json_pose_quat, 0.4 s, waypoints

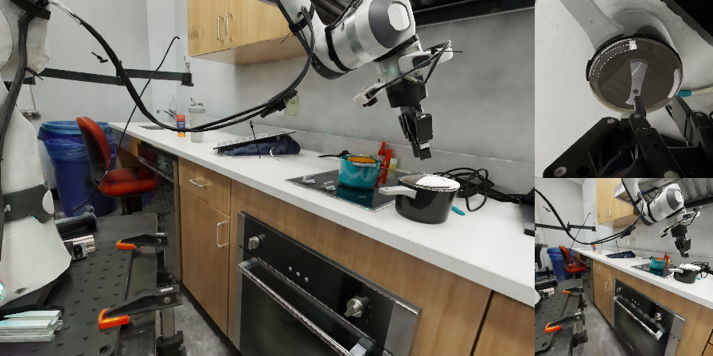R 757 -51 145, 33 -22 -92, 54 84 -1, 32. Camera 214 -458 229, 37 89 -27, 93 -37 6
{"arm": {"position": [0.757, -0.051, 0.145], "rotation": [0.196, 0.276, 0.939, -0.062], "gripper": 0.032}}

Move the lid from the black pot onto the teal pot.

{"arm": {"position": [0.753, -0.062, 0.143], "rotation": [0.179, 0.318, 0.929, -0.064], "gripper": 0.031}}
